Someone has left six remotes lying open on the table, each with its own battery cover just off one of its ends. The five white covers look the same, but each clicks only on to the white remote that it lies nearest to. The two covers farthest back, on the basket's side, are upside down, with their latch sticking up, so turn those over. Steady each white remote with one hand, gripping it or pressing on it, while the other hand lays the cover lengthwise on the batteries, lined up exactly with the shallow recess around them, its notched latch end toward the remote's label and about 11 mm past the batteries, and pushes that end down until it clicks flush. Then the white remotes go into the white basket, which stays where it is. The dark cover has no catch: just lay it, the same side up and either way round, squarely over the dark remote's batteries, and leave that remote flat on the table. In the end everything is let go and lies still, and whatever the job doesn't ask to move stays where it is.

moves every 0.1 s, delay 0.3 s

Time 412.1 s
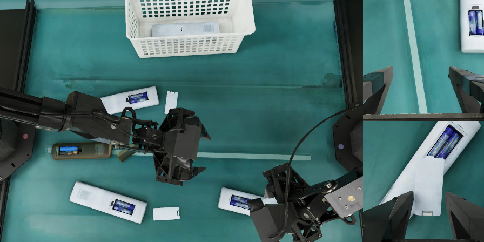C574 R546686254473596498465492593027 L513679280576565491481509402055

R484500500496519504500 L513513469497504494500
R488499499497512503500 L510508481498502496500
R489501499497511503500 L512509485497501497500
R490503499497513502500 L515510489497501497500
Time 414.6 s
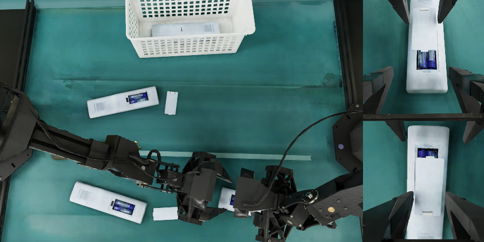C574 R539691256469595506521501598027 L526693259583552480476502403055

hold
R499503501 L504505498
R498505501 L506510496
R498505501 L505509496
R498506502 L503508498
R497506503 L501508500
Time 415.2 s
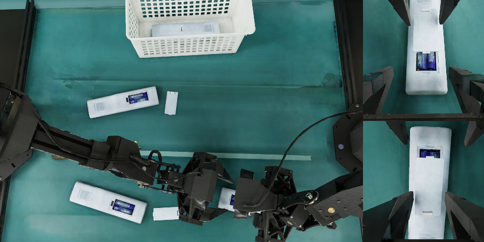C574 R539691255468595505520501598027 L527694259583552480476502403055

R497506503 L500508500
R497505504 L500508500
R497505504 L500508500
R497505505 L500508500
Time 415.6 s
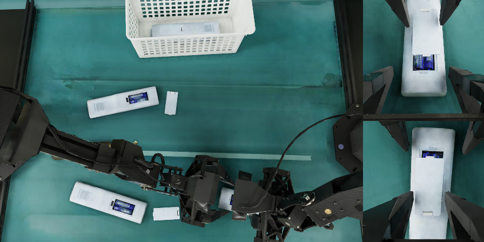C574 R538693255468595505520501598027 L528697258583552480476502403055

R497505505 L500507500
R498504505 L500504500
R498502505
R499501504
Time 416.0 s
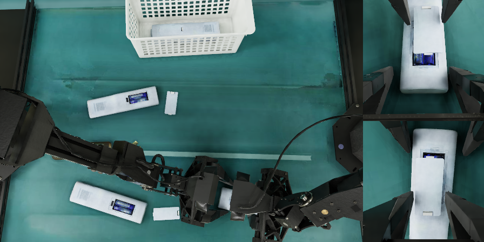C574 R538695255468595505519501598027 L528700258583552480476502403055

R499501505
R499501505
R499501504
R500501502
hold
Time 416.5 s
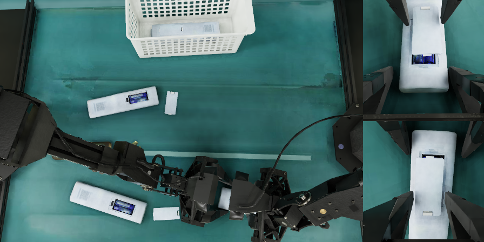C574 R537695255468595505520501598027 L528701258583552480476502403055

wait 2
R498502501 L500500500499500500495
R495503501 L500500500499500500495
R496502501 L500500500500500500490
R497500499 L500500501500500500490
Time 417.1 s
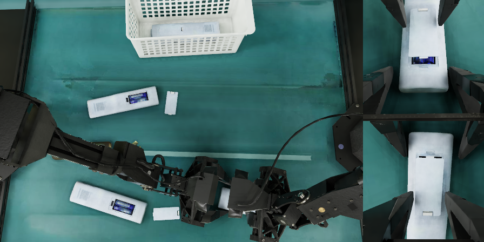C574 R537695256468595505520501598027 L528701258583552480476502403054

R498499498 L500500501500500500490
R498499499 L500500501500500500495
R498499498 L500500501500500500495
R498499498 L500500500500500500495
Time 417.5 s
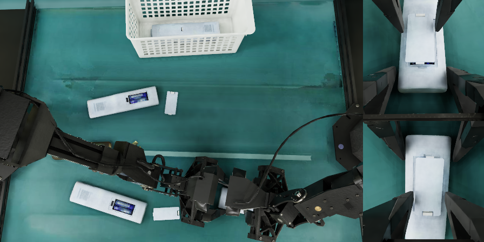C574 R536696256469595506521501598027 L528701258583552480476501403049

L500500500500500500505
hold
hold
hold
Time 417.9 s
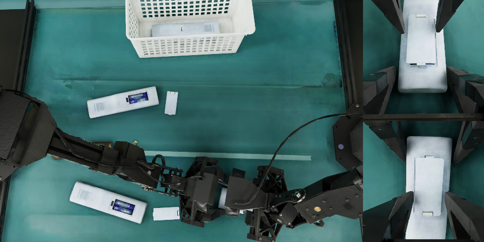C574 R536696256469595506521501598027 L528701258583552480475501403049

hold
R501501499
R502502499
R503504499500500499500
R503506500
R504508501501501498500
R504509501501501497500
R505509501501500497500
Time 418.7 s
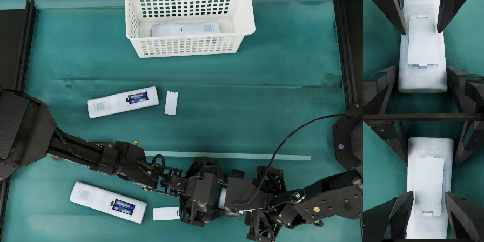C574 R536696256469595505521501598027 L528701258583552480475501403049

R503505501
R504503501
R504504501
R504504500
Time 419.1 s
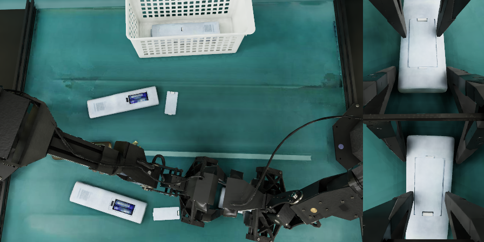C574 R536698256470595506521501598027 L528701258583552480475501403049

R504504500
R503503501
R503503501
R503503501
R502501501501500499514
R500500501501500499514
R500494501501500499509
R500487499
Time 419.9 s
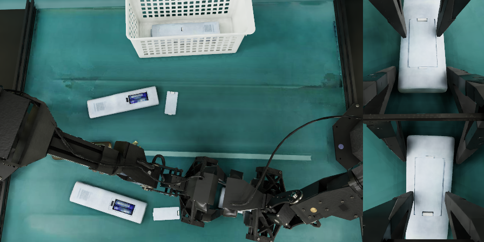C574 R536698256470595506521501598029 L528701258583552480475501403049

R499488499
R498490499
R499493499
R498494499
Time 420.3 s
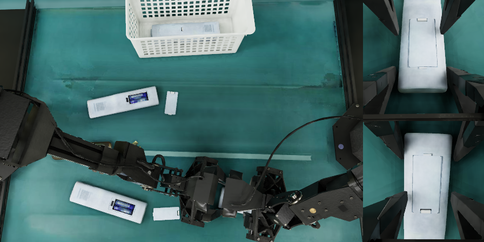C574 R537698256472596507521499598039 L528701258583552480475501403049

R498494498
R499496499
R500498500
hold
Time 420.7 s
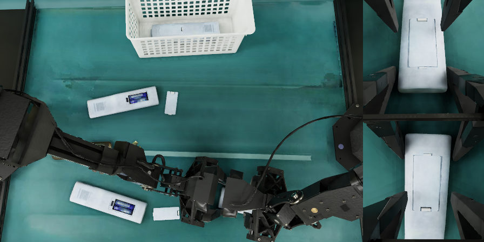C574 R537696256472596507521499598039 L528701258583552480475501403049

hold
hold
R500485500 L499498500500500500490
R500470500 L499497501
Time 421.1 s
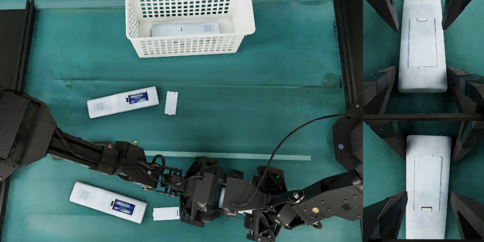C574 R536695256471596507521500598039 L528701258583552480475501403049

R500465499 L499495500
R502467496 L493477507501499500490
R504468494 L488459513502498501490
R505476490 L486456523503497502490
R507485489 L487460532504495502490
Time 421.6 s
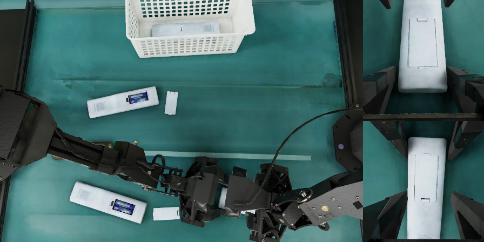C574 R536686256471595507521499598039 L527701258583553480475501403049

R506491489 L488471535504495502490
R505494491 L487475536503495502490
R503497493 L486476536503495503490
R503498494 L487476534503495503490
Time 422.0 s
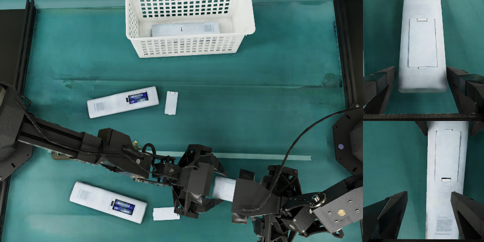C574 R538679254471595507521499598039 L524691264581556484477505403049

R502498494 L487477534502495502490
R503498494 L486477535501495502490
R502498494 L487478534501495502490
R502499494 L487479535501495502490
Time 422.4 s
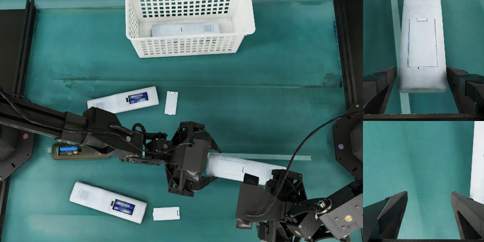C574 R539677252471596507521499598039 L519684277579560492483510402049

R502499494 L486479536501496502490
R502499495 L486480533501496502490
R501499496 L486479534500496501490
R500500498 L485479535499497501490
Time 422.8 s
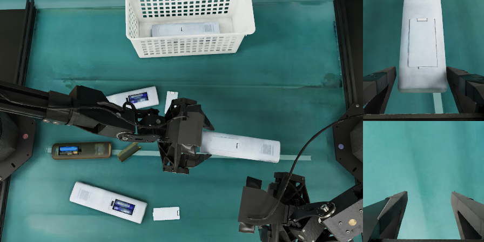C574 R540677251471596507521499598039 L515678289578563497488511401049

L486480533498497501490
L486480533497495500490
L486480533497495500490
L486481531498497499490
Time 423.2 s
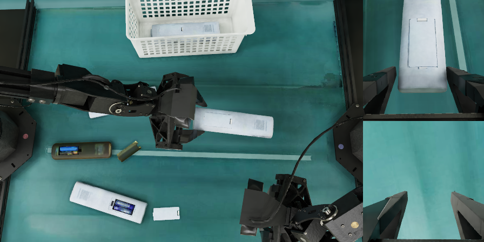C574 R541676250471596507521499598039 L511672301576565501490513401049

L486481533498497499490
L486480534498496498490
L487481532498497498490
L487481533498497498490
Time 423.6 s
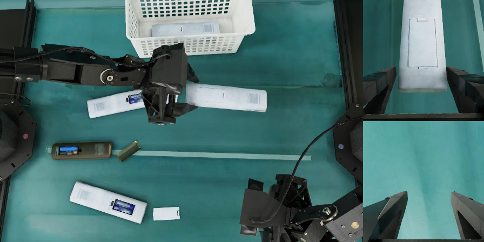C574 R540676250471596507521499598039 L508666312576565503494511401049

L487481534497498497490
L489480533498498496490
R501500498 L490482535498497496490
R502499497 L489484536497497496490
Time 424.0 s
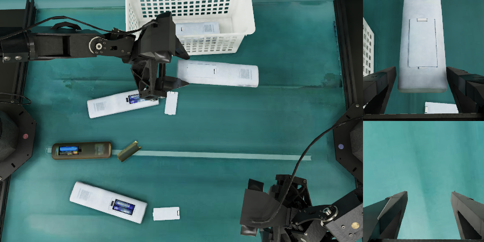C574 R540676250471595507521499598039 L502662325576565504497510401049

R503499496 L490486534497498496490
R504500497 L489490536497498496490
R503499497 L489495537497498496490
R503499497 L490499535496498497490
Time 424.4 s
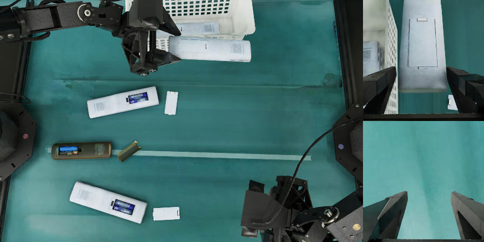C574 R541676249471595506521500598039 L498658337578563505500508400049

R503499497 L490502536496498496490
R503499496 L490502537496498495490
R502499497 L491502535496498495490
R502499499 L494509532494499503490
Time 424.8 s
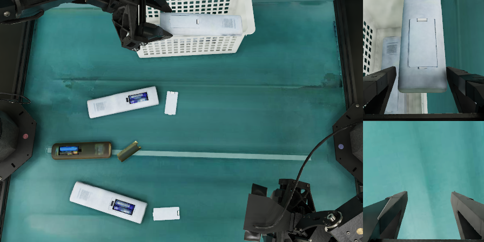C574 R542676248471595507521500598039 L493657350580560506502506400049

L497517528493501510490
L501522517494502517490
L503524508496502521490
L506523502500501522490
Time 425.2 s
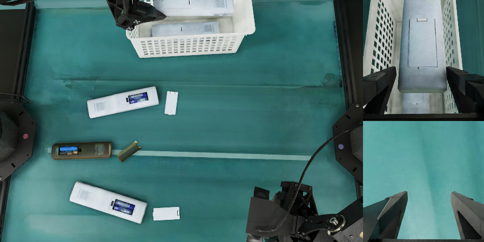C574 R542676247471595507521500598039 L490660363579561505505502400049

L509522498502501523490
L505521497501502520490
L500521498500503517490
L496521500498502515490
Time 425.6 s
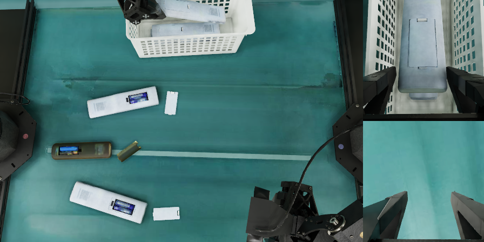C574 R542676247471595507521500598039 L490668367561579503506499400049

L495521500498501515490
L496517499498501511490
L497517498498501510490
L497516497499500510490
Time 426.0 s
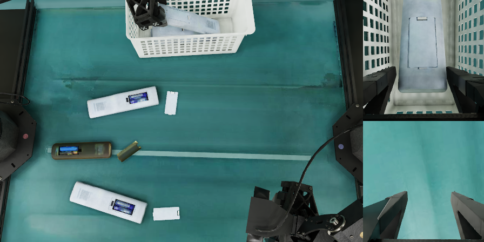C574 R543676247471596507521499598039 L490675366545589502505500400049

L497516497499500511490
L498512496499501507490
L499510497499501506490
L499509497499500506490
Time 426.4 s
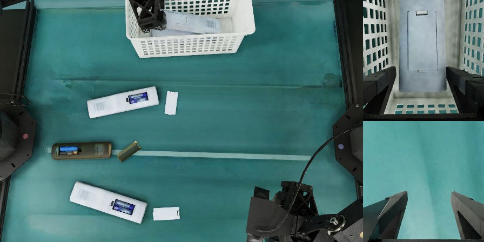C574 R543676247471595507521499598039 L489681367532595502505500400049

L499510497499500507490
L498511497499500507490
L499509497499500507490
L499508497499500506490
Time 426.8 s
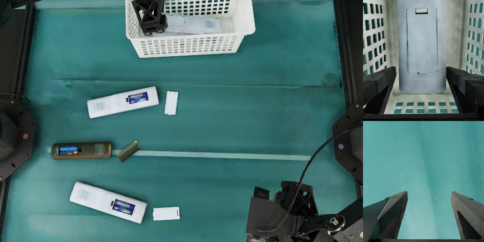C574 R543676247471595507521499598039 L488684367525597502505501400049

L499505497499500504490
L500504498
L500502497
L500501497
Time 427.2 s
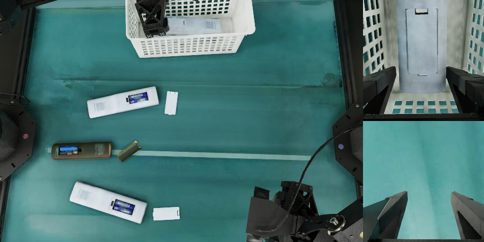C574 R543676247471595507521499598039 L487686367518598502505501400049

L501500497
L501500497
L500501498
L500502498
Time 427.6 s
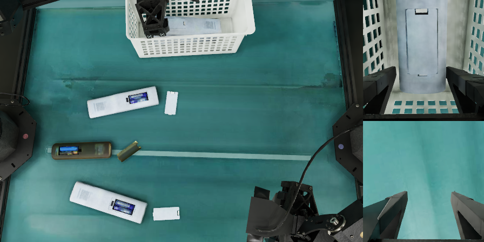C574 R542676247471595507521499598039 L487687367517598502505501400049

hold
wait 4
L501499499500501499514
L500499500500500499508
L499499500500500500506
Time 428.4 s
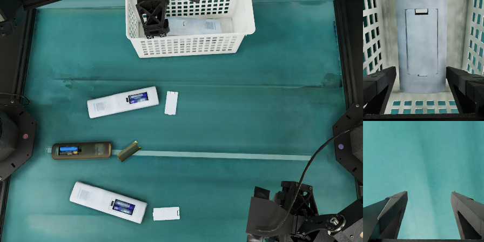C574 R542676247471595507521499598039 L487687366517599501505500400049

hold
hold
hold
hold
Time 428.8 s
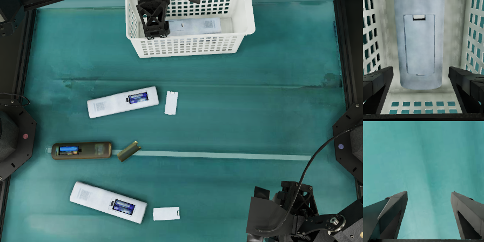C574 R542676247471595507521499598039 L488687366517599501505500400055

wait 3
R500499501 L499485501501502499500
R502499503 L500470501502503499500
R502499504500499501500 L501460501503503498500
R503499505 L503451503506508495500
R504500506501499501500 L504448503508514493500
R504501506 L504456503507512494500
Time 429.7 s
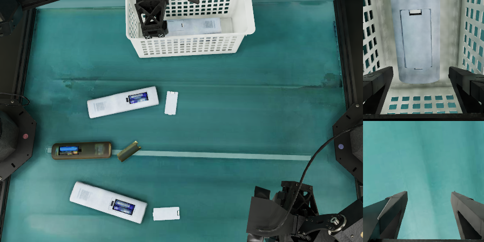C574 R543675247471595507521500598039 L486684365515599500502500400055

R504501506501499501500 L504458498507514494500
R504501507501498501500 L504458494508517495500
R505501507 L505462485507521496500
R505500508501498501500 L506469477506522498500
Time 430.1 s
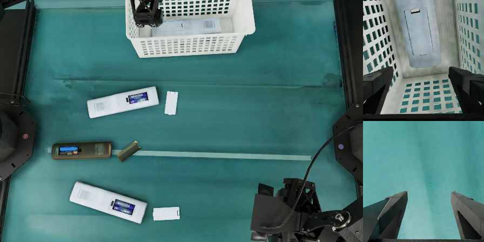C574 R543675248469595507520500598039 L487671365520598504487507401055

R505500508502498502500 L507480469504522500500
R505501508 L506489463502523501500
R505501507501498501500 L504495461501523502500
R506501507501498501500 L502498461501522503500
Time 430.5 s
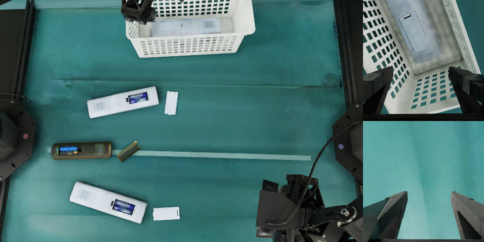C574 R545674250467594507519500598039 L487662361523597505463514408055

R505501507 L503500460501522503500
R505502507501498501500 L503501461500523503500
R507502510502498502500 L502501462500523504500
R508501512502497503500 L502502463500522504500
